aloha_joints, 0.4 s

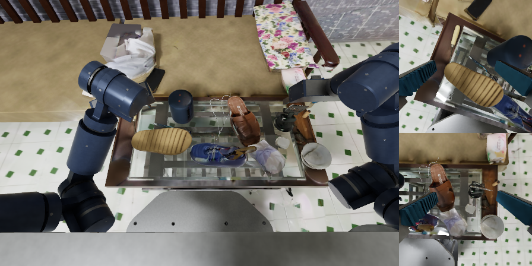R joints 137 -89 57 104 15 -121 -143, 535 -333 245, 42 2 -91, 4 -100 0, 92. L joints -106 -117 132 -103 31 117 -52, 534 222 197, 39 7 -92, 38 -92 8, 92. Torso joints 302. Base. Head 0 63. Camera 153 -1 752, 46 0 -89, 0 -100 0
[-1.855, -2.039, 2.307, -1.802, 0.536, 2.037, -0.913, 1.00, 2.391, -1.559, 0.999, 1.807, 0.265, -2.106, -2.500, 1.00, 0.302, 0.000, 0.000, 0.000, 0.000, 1.097]

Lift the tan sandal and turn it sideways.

[-1.787, -2.040, 2.233, -1.719, 0.574, 1.973, -1.313, 0.99, 2.391, -1.559, 0.999, 1.807, 0.265, -2.106, -2.500, 1.00, 0.302, 0.000, 0.000, 0.000, 0.000, 1.097]
